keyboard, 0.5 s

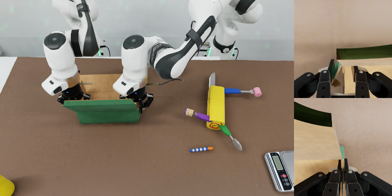R -291 816 537, 0 99 -12, -100 0 -2, 6. L -40 821 539, 0 99 -11, -100 0 -2, 34. Camera 896, 0 81 59, 100 0 0

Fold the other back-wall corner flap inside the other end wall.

R> x6 L> a1 r1 w4 q1 x34
